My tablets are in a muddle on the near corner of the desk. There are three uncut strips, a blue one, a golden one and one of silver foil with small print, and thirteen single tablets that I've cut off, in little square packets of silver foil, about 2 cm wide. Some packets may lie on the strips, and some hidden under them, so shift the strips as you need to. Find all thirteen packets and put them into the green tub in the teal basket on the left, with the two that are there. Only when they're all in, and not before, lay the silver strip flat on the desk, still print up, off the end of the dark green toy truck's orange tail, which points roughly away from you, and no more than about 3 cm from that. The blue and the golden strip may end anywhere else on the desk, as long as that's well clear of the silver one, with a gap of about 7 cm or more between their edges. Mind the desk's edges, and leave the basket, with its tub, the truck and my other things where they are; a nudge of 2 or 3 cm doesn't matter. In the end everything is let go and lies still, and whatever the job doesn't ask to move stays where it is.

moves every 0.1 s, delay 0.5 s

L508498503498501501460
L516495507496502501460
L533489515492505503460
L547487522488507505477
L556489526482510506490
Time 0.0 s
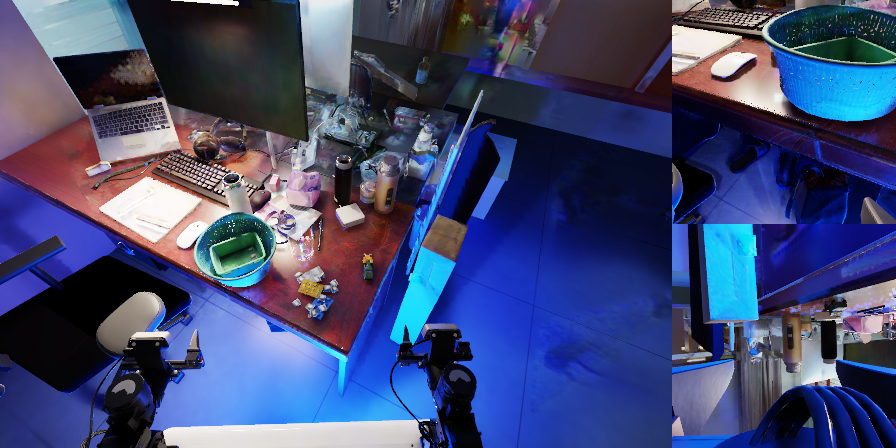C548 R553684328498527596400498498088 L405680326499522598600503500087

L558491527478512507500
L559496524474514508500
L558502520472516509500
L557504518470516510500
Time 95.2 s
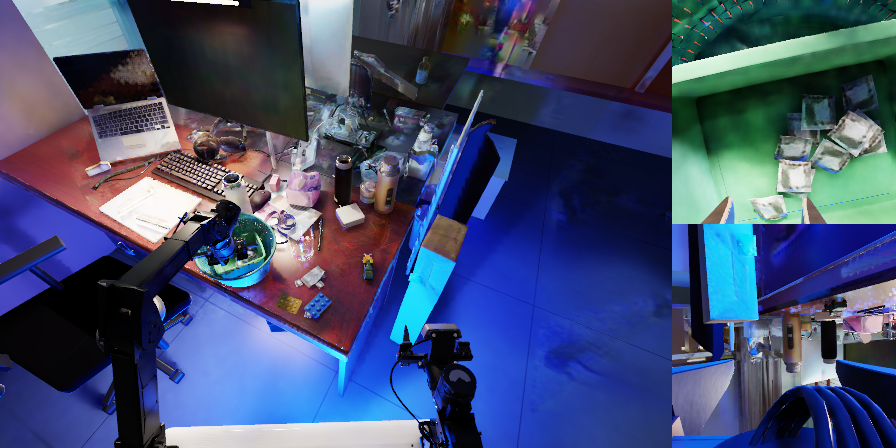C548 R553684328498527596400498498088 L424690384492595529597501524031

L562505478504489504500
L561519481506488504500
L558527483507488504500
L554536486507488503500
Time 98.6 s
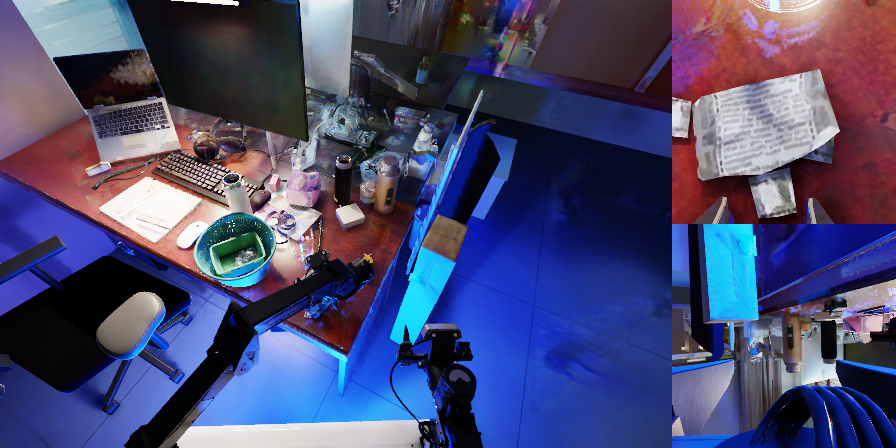C548 R553684328498527596400498498088 L488704369470581551588502548036

L498507497497500501476
L498507496496500501476
L499507496496500500487
L500507496496501500493
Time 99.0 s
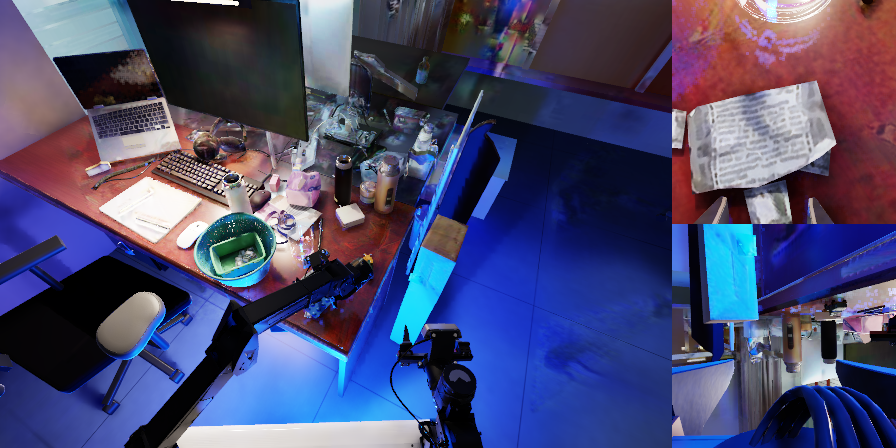C548 R553684328498527596400498498088 L488704370470579553587500548036

L500507496496501500493
L500507496497501500493
L499506497
L500506497
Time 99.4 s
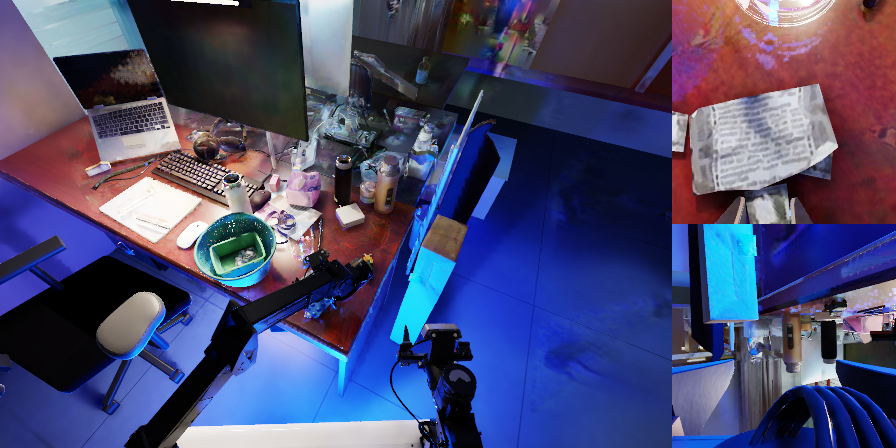C548 R553684328498527596400498498088 L488704371470579554587500549020

L500506497497500500490
L499506497497500500490
L499506497
L500506497
L500506497
L499505497
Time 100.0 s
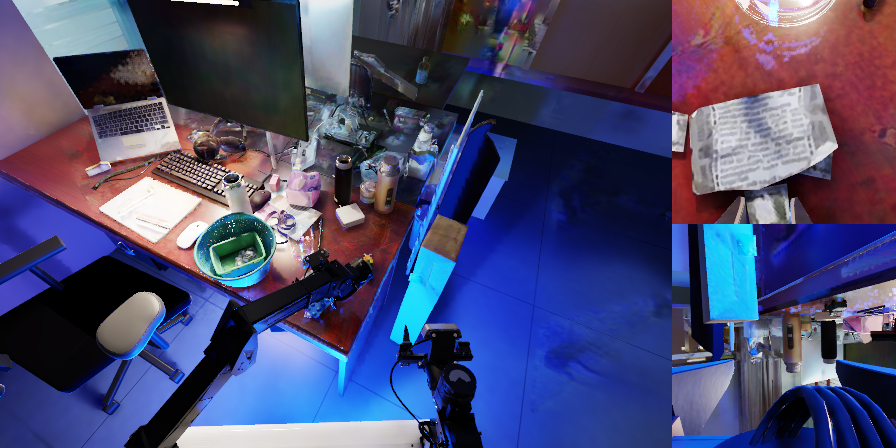C548 R553684328498527596400498498088 L488704371470579554587500549020

L498495497
L497484498
L487461501497502500504
L480439508498503499500
L467427515498505497490
L457428516497507497490
L449441518495508497504
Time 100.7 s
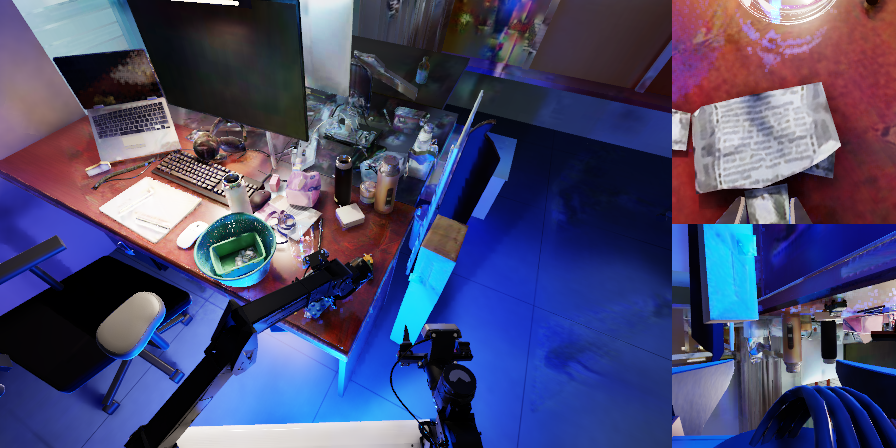C548 R553684328498527596400498498088 L487704370470581551587502549019

L445450518493510497500
L439464519493510497490
L435474520493511497490
L437496521494510497504
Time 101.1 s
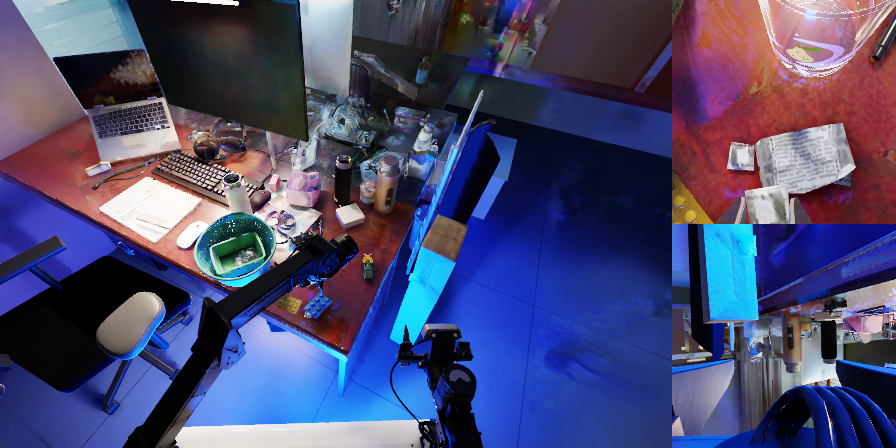C548 R553684328498527596400498498088 L478686372474585545589503545019

L440514520495510497500
L454532519498509497490
L465541519501508497490
L481535516504506498504
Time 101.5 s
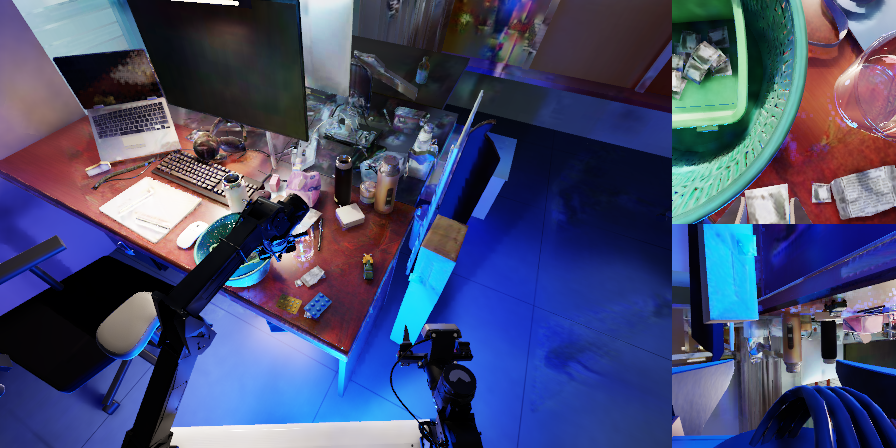C548 R553684328498527596400498498088 L454672379483592536593503537019

L491525514506503499500
L498503513507502500514
L501488511507501500512
L501484509506500500507
